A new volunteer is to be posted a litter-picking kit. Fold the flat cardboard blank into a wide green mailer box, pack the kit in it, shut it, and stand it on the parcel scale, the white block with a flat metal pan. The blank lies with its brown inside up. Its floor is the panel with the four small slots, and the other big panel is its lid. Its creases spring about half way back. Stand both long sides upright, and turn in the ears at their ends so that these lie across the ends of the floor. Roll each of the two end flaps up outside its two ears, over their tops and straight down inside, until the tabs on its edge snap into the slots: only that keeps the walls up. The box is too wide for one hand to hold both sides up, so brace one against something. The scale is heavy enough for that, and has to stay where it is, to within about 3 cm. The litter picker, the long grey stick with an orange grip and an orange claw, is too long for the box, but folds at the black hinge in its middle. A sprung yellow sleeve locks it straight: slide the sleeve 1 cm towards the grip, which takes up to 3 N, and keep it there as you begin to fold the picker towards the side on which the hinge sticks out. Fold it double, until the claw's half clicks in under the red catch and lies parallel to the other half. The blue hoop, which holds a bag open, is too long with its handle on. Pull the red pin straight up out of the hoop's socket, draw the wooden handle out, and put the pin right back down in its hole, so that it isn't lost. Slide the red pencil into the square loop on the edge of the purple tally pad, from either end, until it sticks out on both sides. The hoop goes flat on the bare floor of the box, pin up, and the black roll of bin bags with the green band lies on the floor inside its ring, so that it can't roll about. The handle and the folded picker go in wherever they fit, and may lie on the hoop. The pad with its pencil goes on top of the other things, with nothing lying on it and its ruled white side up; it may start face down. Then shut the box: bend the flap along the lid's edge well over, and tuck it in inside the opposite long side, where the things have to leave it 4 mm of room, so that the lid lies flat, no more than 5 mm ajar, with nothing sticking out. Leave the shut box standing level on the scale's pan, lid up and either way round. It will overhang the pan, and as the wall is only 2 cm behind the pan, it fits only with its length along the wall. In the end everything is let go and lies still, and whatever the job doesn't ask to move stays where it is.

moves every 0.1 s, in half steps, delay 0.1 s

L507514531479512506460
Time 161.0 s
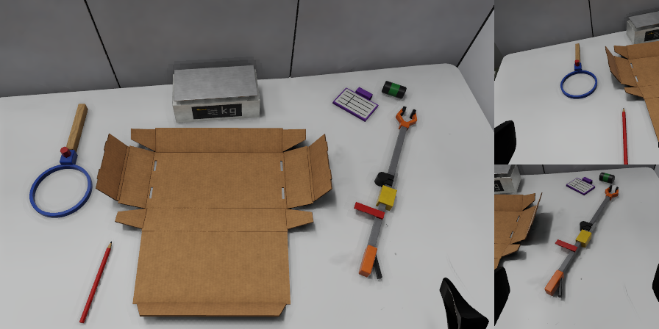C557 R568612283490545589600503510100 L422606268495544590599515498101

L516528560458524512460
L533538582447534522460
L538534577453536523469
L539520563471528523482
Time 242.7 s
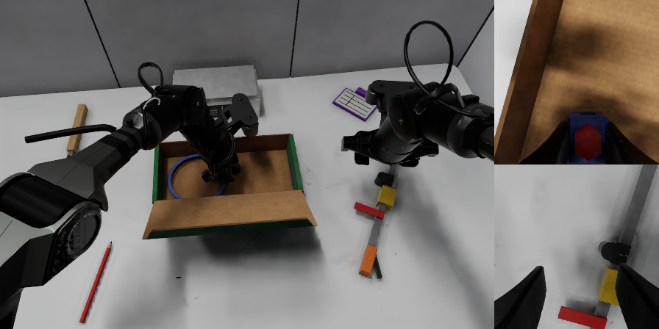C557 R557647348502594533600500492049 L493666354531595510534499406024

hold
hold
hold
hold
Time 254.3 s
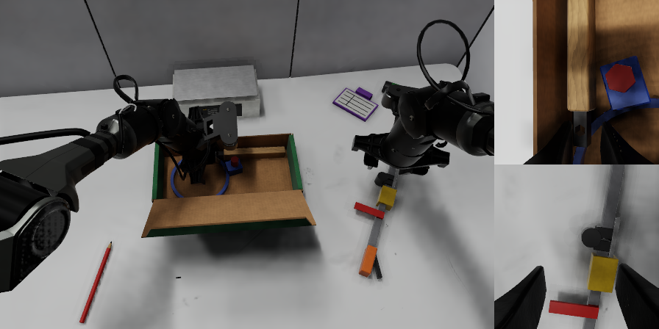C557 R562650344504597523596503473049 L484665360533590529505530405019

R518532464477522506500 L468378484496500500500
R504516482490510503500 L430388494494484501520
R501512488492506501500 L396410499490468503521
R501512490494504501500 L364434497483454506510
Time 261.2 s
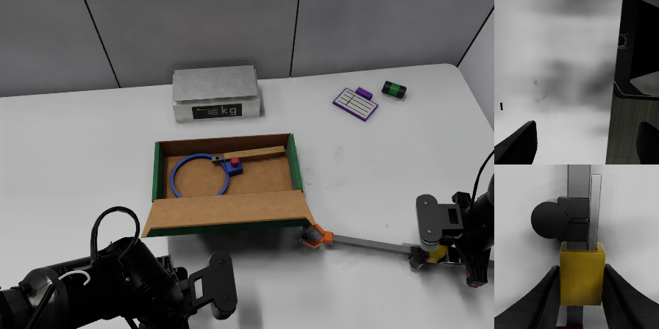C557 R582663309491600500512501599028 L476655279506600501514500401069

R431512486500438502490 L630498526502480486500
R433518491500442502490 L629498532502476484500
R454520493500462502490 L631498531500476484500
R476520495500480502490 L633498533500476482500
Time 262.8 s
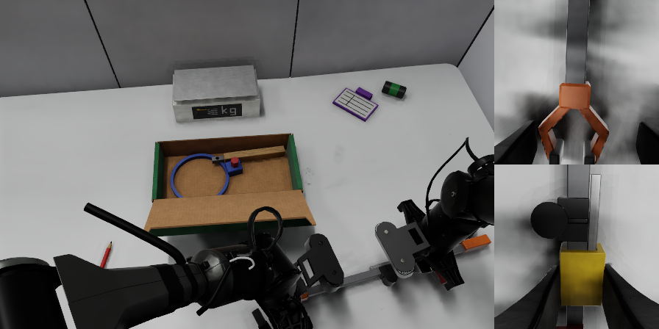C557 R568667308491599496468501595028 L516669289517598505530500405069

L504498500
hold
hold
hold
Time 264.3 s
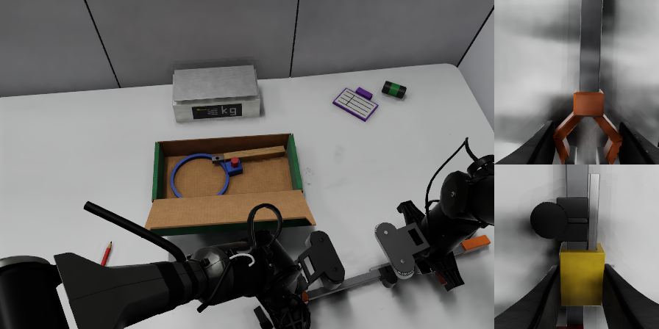C557 R568667307491599495468502595027 L517668290518598505530500405043

L496500504
R517500506 L498500502
R535498512
R531498511
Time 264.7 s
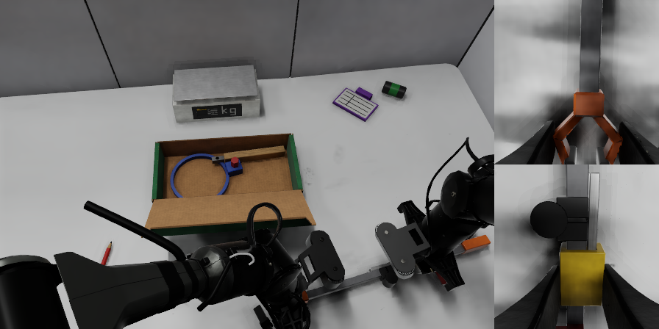C557 R568667307491599495468502595027 L517668290518598505530500405043

R519498510 L496500502
R511498507 L494502499
R509500507 L494502499
R509500507 L496502500
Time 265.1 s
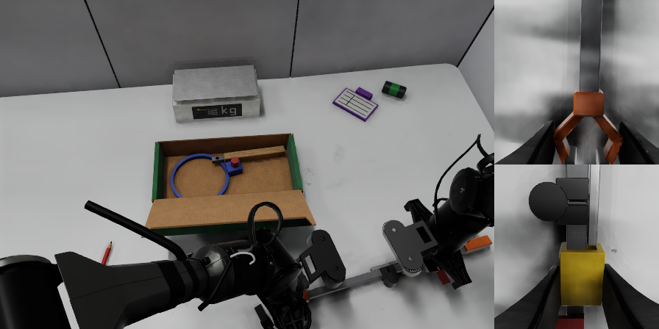C557 R571667308490599495469502595027 L517668291519598506529500404043

R507498507 L496502500
R506498505
R506498505
R504498502
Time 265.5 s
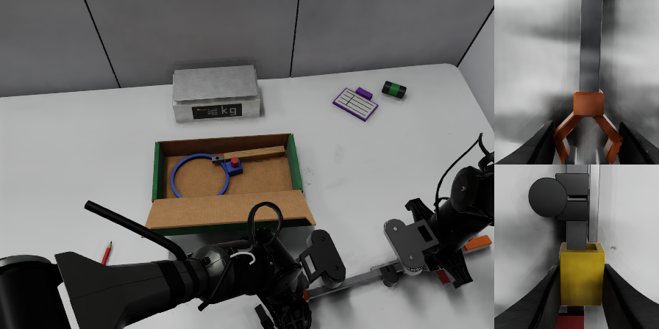C557 R572667308490599494469502595027 L517668291519598506530500405043

R502498502
R502500502
hold
R510496505502504498490 L502494500
R515492508502510498490 L506488501500502500490
R521490510502520498490 L512486503500496500490
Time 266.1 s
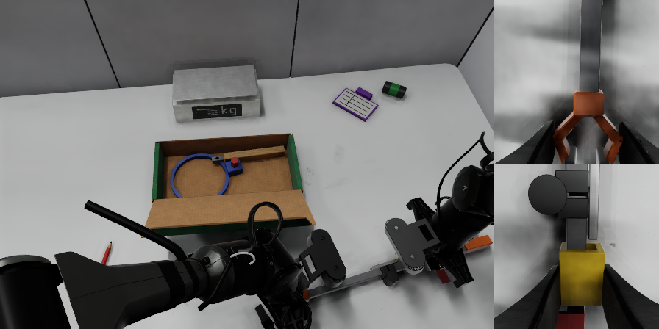C557 R572666308490599495470502595027 L517668291519598506530500405043

R523488513502528500490 L516484504500492500490
R527486515502542498490 L524484505500486500490
R530484517502550498490 L528482505500480500490
R532480520502560498490 L534480506500474500490
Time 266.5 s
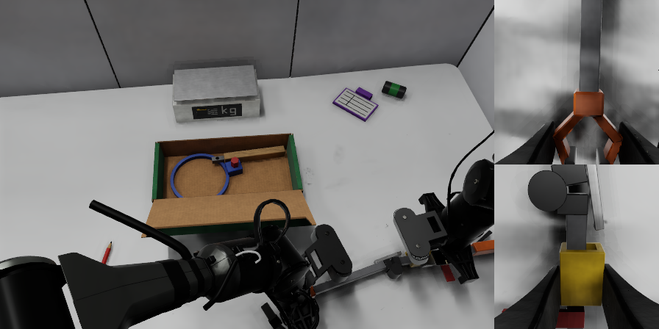C557 R576665310489599496484503599027 L520666292519598507536500407043

R532478522502566498490 L538478504500472500490
R523484515502548498490 L528482503500480500490
R511490507502528498490 L516490500500490500490
R506494505502514498490 L508494499
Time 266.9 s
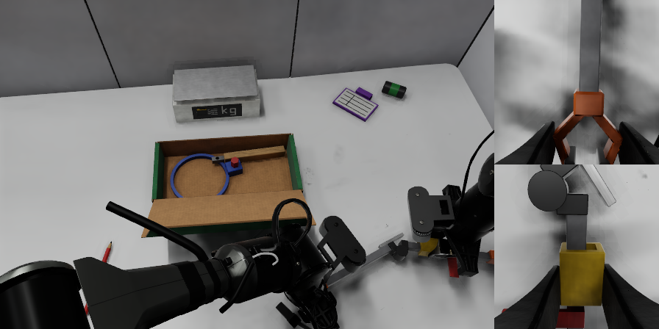C557 R579663313489599499512503599027 L525664293517598509548500412043

R504494502502508498490 L506494499
R504494502502508498490 L504496498
R504496502502508498490 L504496498
R504496502502506498490 L504496498
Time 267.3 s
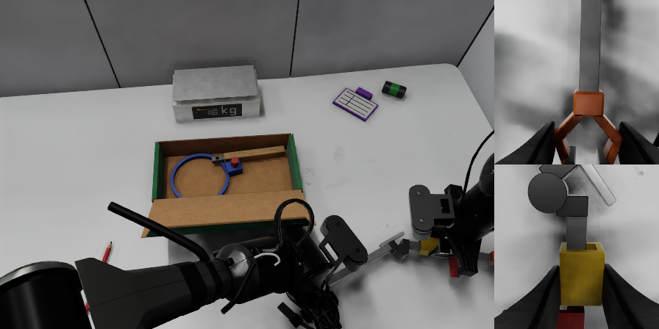C557 R580662313489599499514503599027 L525663293518598510549500413043

R504498502
hold
hold
hold
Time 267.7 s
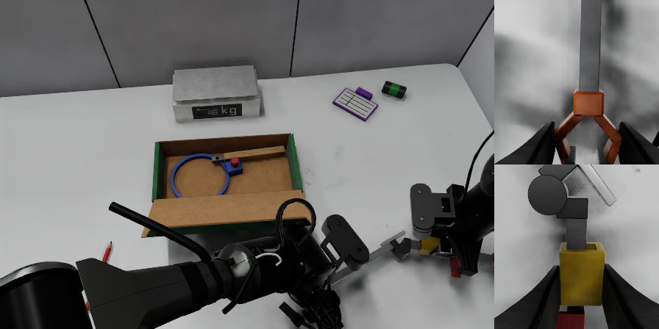C557 R580662313489599499516503599027 L526663293518598510549500413043

R501500508500522500490 L512500501500490500490
R502500514500544500490 L526500505498478500490
R497500524502560500490 L535498508498470500490
R493500529502564500490 L537500510500466500490
R486502535502566502490 L537502510500464500490
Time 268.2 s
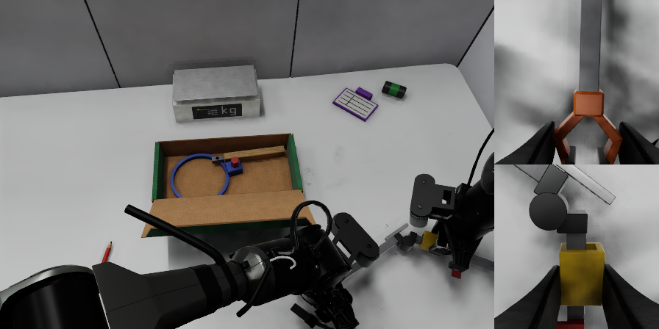C557 R580661314490599502540503592027 L530663293516598511557500418043

R484504536502564502490 L537502510498462500490
R483506530500564502490 L539502510498464500490
R483504526500566502490 L541502509498464498490
R480504514500566502490 L532502505500472498490
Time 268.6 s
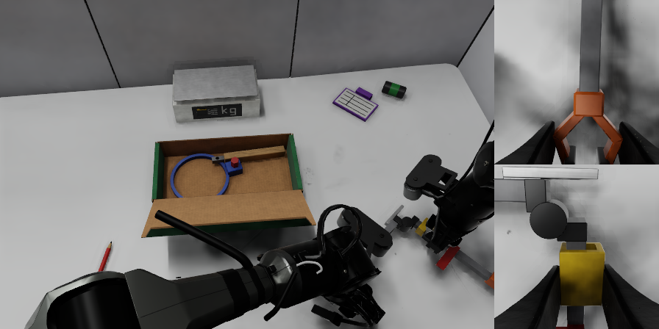C557 R580661319493600506571501570027 L536663294513598514572500431043

R477506504500566504490 L524500505500482498490
R475506493500566504490 L514502504500490498490
R473506485500568504490 L508500503
R472504483500568504490 L506500501
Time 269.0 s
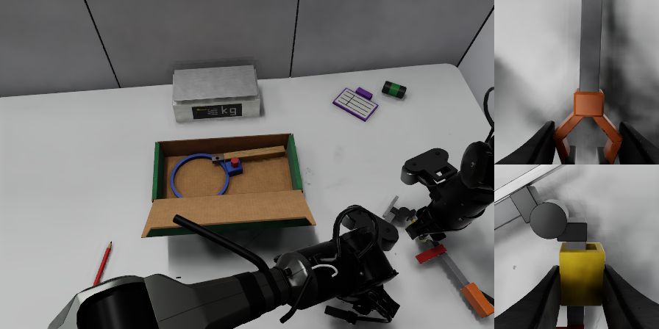C557 R577662320495600508592501540027 L539663295511598515579501439043

R470504483500568504490 L506500501
R477502489502548502490 L508498501
R485502494502526502490 L508498501
R490502497500510502490 L510494499485500476522
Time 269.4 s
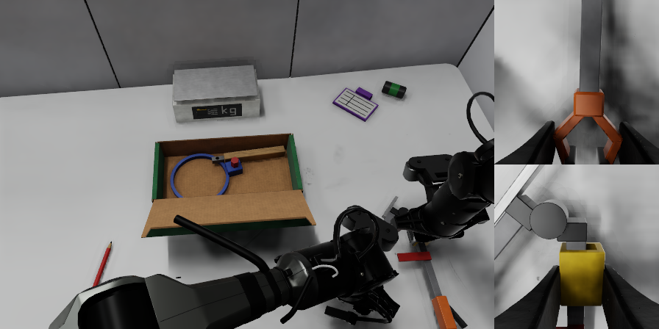C557 R574662318498600508600501509027 L539663295511598515579501439043

R490502499 L510488497469502454522
R490502499 L514482498459504437514
R490502499 L522470498458506429500
R486502496502516502490 L524472499473504449500
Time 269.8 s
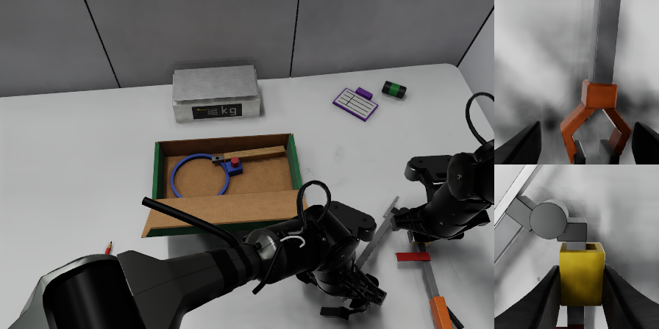C557 R574662317499600509600501506027 L538664294530595497579473445063

R481502494500532502490 L520476498491504469500
R479502494500542502490 L528482487502496484500
R481500494500546502490 L534484480505488490500
R483500494500544500490 L543484475505482492500
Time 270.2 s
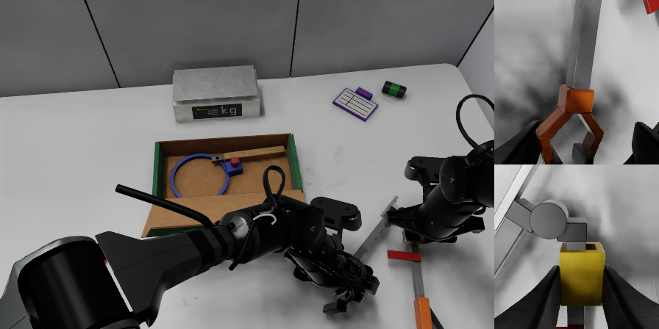C557 R572662317500600509600501492027 L540662294544589488575456450063

R483500494500542500490 L545484475505478492500
R484500496500536500490 L543484479507480495500
R488500497498530500490 L540484484507480495500
R492500495498518500490 L536484488507484495500
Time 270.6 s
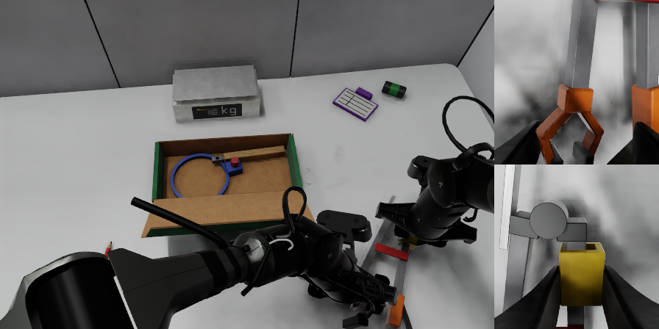C557 R569662317502600510594501467027 L546662290545589495581456462064

R496500496498508500490 L535484490507488493500
R498500496 L531484493509496493500
R496500496 L525486497509502493500
R496500496 L518488500509504493500
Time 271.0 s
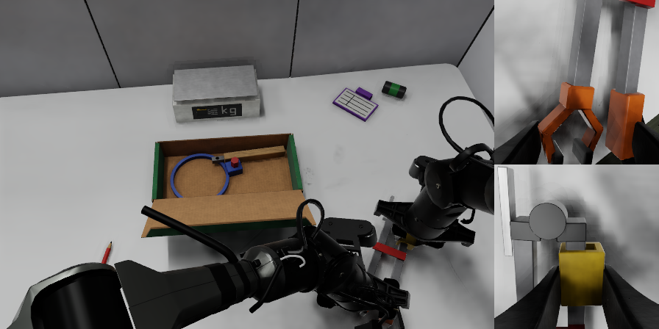C557 R569662317503599510592501462027 L548662288545589499585457469064

R496500496 L516488502507506493500
L516488502507506493500
L516488502507506493500
L514490500507504495500
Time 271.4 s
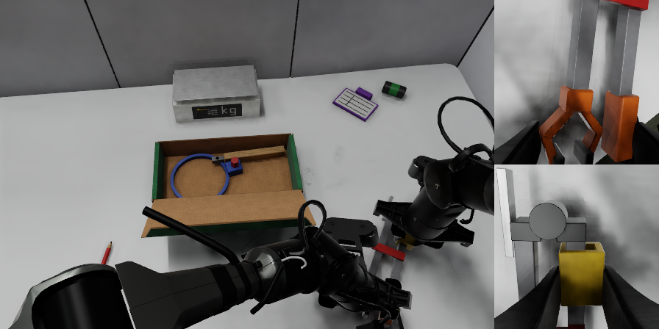C557 R569662317503599510592501462027 L549661288546589500584457468064

L510492499504502496500
L504498498
hold
hold
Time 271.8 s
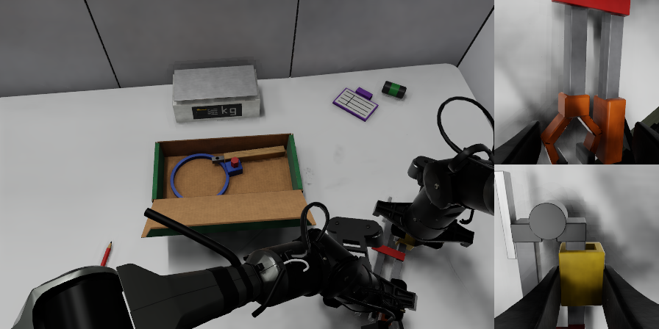C557 R569662317503599510593501462027 L551660288548588501583455466064

hold
L483466494502506502500
L467430486504512504500
L432440480512538517500
L402466479519560528500
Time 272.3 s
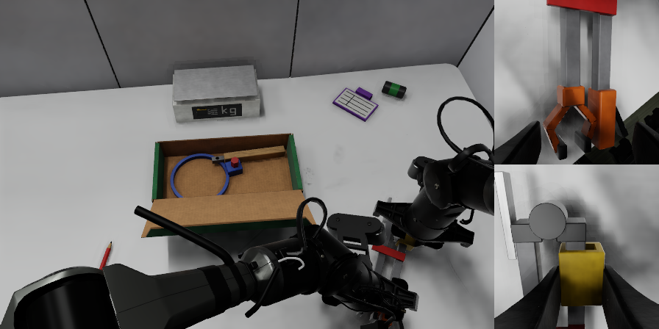C557 R569662316503600509593500462027 L549654287547588501581456461064

L377498480524576539500
L367514481525580543500
R504486519500480500490 L367512481525580543500
R508472537500460500490 L369508482526580541500
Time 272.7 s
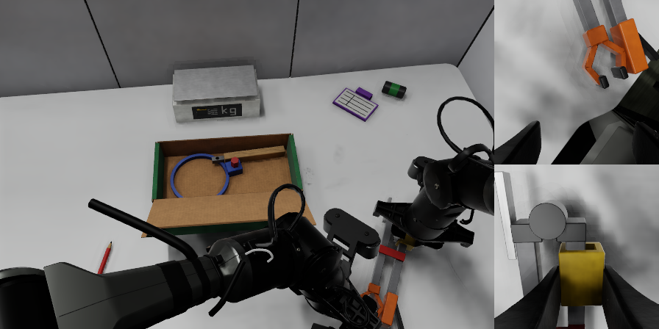C557 R569662317503600509593500463027 L532651284531595497564477426064

R509470545500438500490 L363506481522576539462
R511476545500430500490 L357506480520570536462
R508484541498426500490 L341506478511554529477
R504486541496424498490 L327508479504538523495
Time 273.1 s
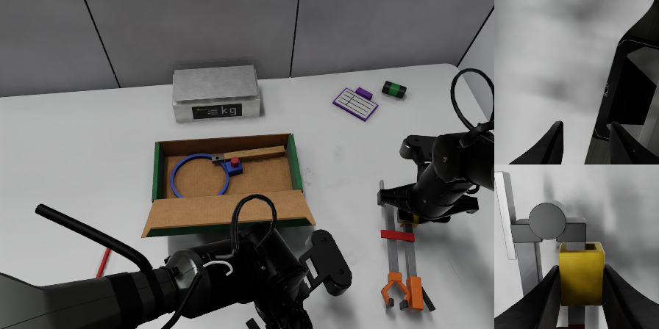C557 R569657324500599512599501490027 L513651282514599500533496406031

R495484542496424498490 L319508482500528516500
R487484543498422498490 L321508484499524512500
R477484546500424498490 L328510491500494502500
R469486547500424498490 L331512497503464494500
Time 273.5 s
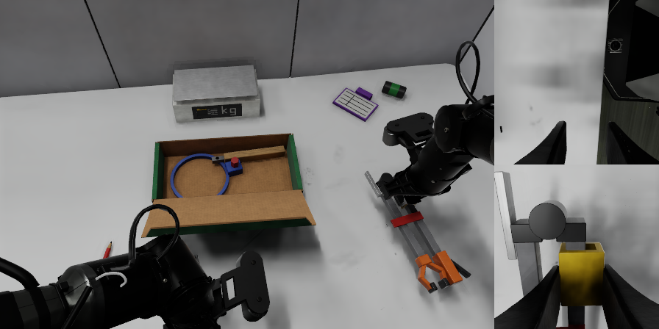C557 R569653333496599511593500537027 L481652278504600500513499401027

R459486546500424498490 L337514504503438488500
R453486543500422498490 L340516507504426482500
R441488540502424498490 L366516513504416484500
R429488538502424496490 L391516518506410487500
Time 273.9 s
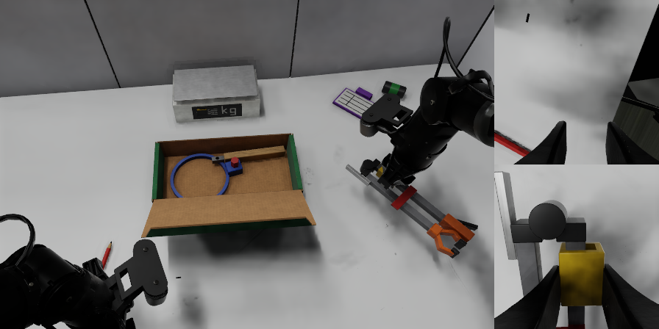C557 R562649341492599510569498572027 L454653280510599506544501410027

R408490534507426495490 L421516525503402492500
R390490530509428495490 L436516529503396494500
R379492525509430495490 L444516532502392496500
R377494523509430493490 L442518532500392496500
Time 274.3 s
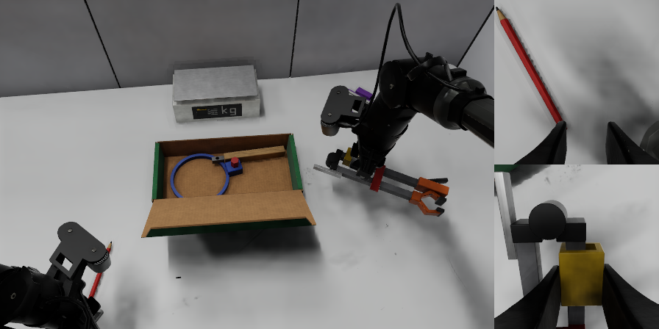C557 R549647347490599511538494592027 L442655284510598514580500440027

R380498515509446493490 L460516518498426498500
R382500509511460493490 L476514501496460500500
R383502501511474495490 L489512491496486502500
R381504499511482495490 L491512489494494501500
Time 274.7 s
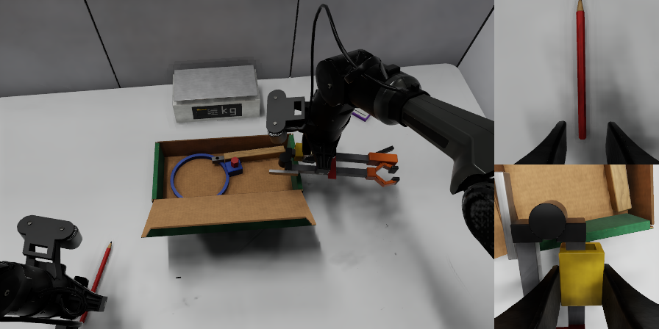C557 R524646350487598513504487599027 L436656289504598521598500481027

R382504497511486495490 L493512487494496501500
R382504497510486497490 L493510487494496501500
R382504497510486497490 L495508489
R383504499510488497490 L497506494
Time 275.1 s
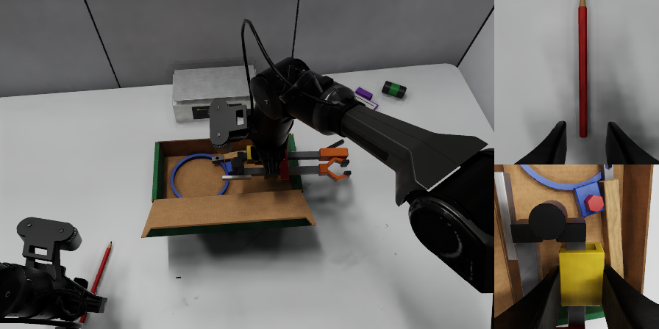C557 R503646349487598518493481598027 L436656288504598520598500482027

R383502499511488495490 L496504496
R384502497511488495490 L498502496
R426502498507492495490
R468502500504498496490
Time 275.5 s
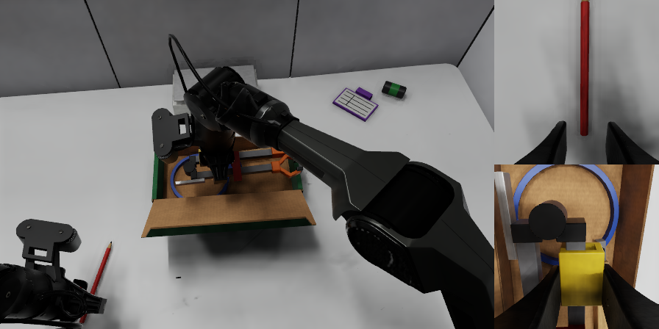C557 R483647348487597521485477596027 L436657288503598519599500483027

R498502504
R509502511
R507500511
R507500511
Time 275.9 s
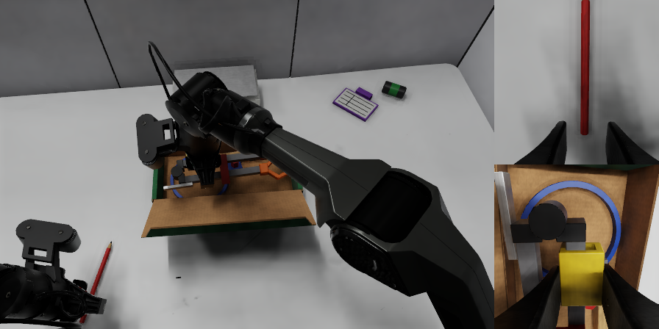C557 R479647347487597522484476596027 L436657288503598518599500483027

R505502509
R504502504
hold
hold
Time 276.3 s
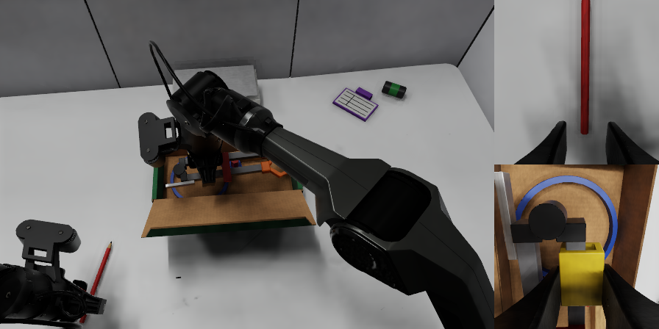C557 R480647348488597523484476596027 L436657288503598518599500483027

hold
R500508504
R497518510502498500490
R497540508496498502490
R493558505490496503490
R494566501483496504490 L501528506
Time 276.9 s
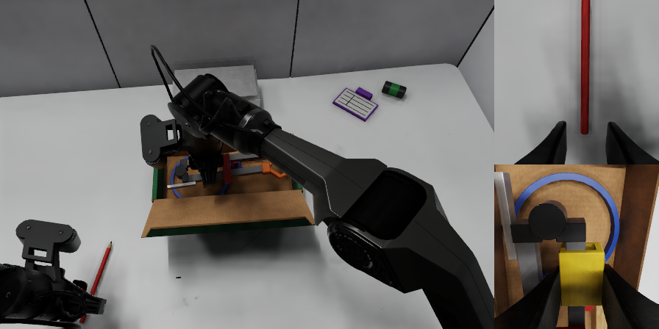C557 R481651349489597522485477596027 L436657288503598518599500483027

R490568497481496506490 L503556512
R488556497483496506490 L504568519
R488542497487496507490 L506566523
R488522499493498507490 L504540519
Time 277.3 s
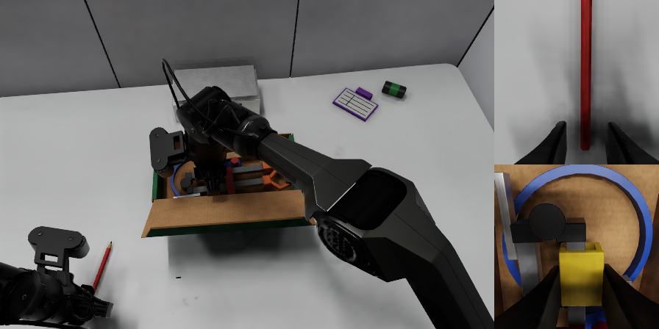C557 R481662349489599512484486598027 L436665288502599516599500483027

R490508497495498506490 L502518514
R490504497 L501504508
R492504497 L501502506
R492504497 L501502506
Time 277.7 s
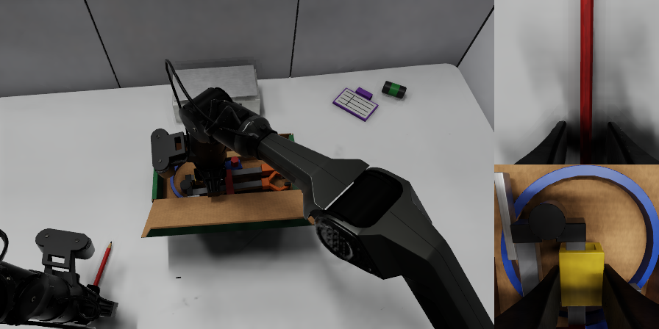C557 R481663349487599511484487598027 L436669289502599517599500483027

R492504497 L501502506
R492504497 L501502506
R494504497 L501502506
R496504498 L501502506
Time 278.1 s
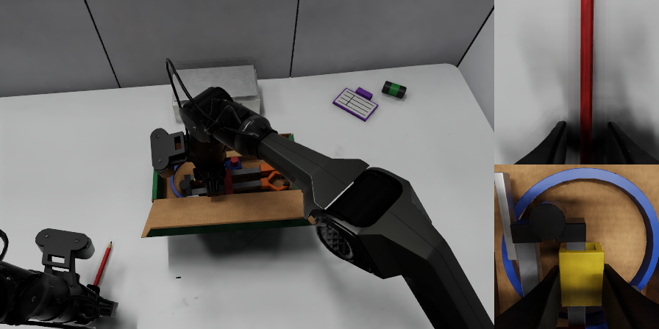C557 R480663349486599510483488598027 L436669289503599517599500483027

R498504498 L501502506
R498504498 L501502506
L501502506
L501502506
R500502500500500500514 L502502504502502498473
R500502500500500500508 L502500504502502498473
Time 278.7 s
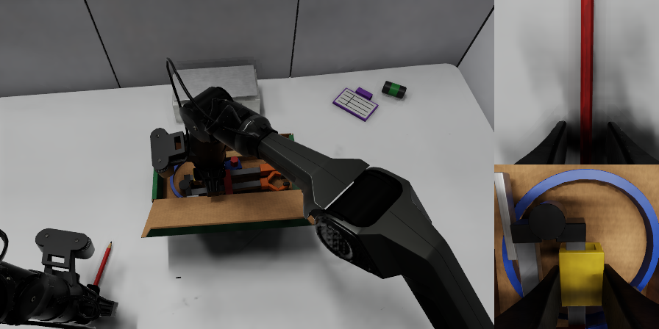C557 R480663349486599510483488598029 L436669290502598517599500484020

R500500500 L500500500500500500500
R500500500 L500500500500500500506
L500500500500498500506
hold
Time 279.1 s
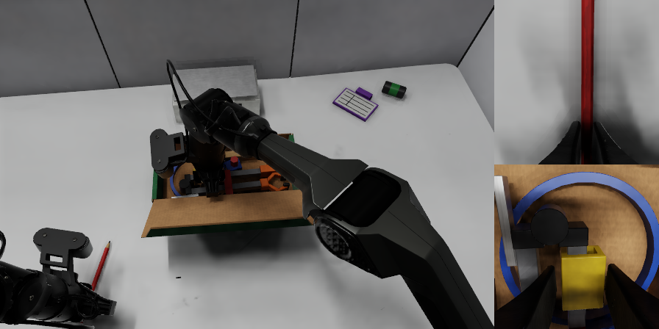C557 R480664349485598510484488598034 L435669290502598517599500484009

R502494500
R502492502
R502494500
R502496500
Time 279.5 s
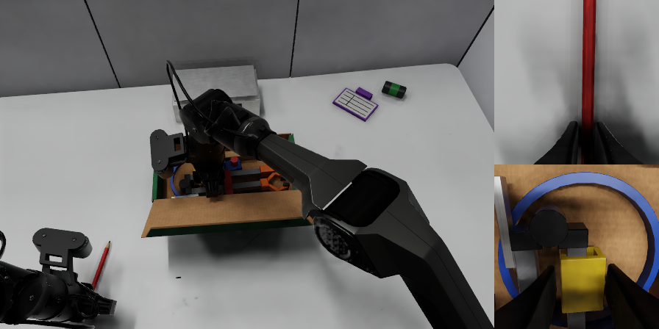C557 R479664349485598510484488598034 L435669290502598517599500485011

hold
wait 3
R502468498504500504500
R504436496509500509500
R509412495511500511500 L500498500500502500489
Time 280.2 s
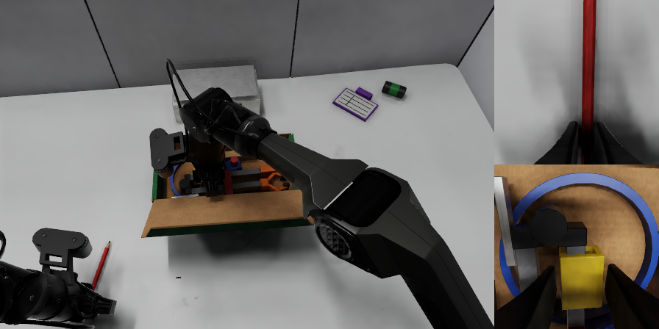C557 R480663349485598510484488598034 L435669290502598517599500485011

R508400499515500514500 L500498500500502500489
R537422508509516513500 L500500500500502500494
R568450518501532512500 L500498500500500500494
R604478528493548513500 L505462494500504500494
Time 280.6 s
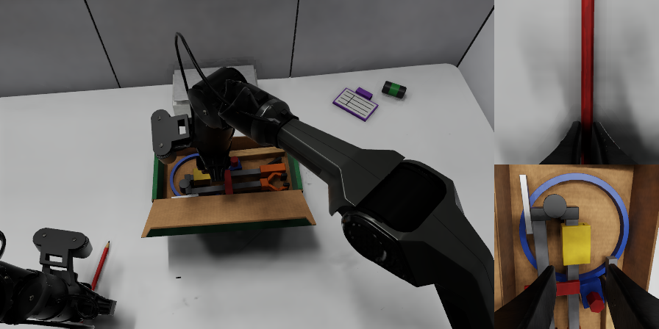C557 R484649348480597515487482598034 L435669290502598517599500484007

R619490533489558513500 L509426491500510500494
R625492534489562513500 L519434476500542500494
R623492534491562513500 L528458465500574498494
R621490531491562513500 L541482458502596498494
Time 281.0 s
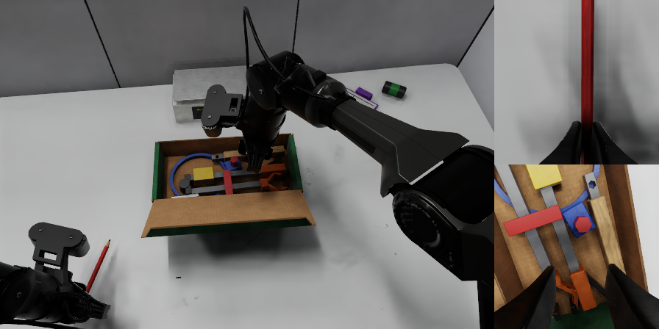C557 R504647353481597514519489598034 L436661287504599516596501471007

R621490531491562513500 L547494453502604498494
R621492535489560513500 L566498453500598500494
R618494541489560513500 L581498459498594502494
R618500557498570514536 L610498470495582506494
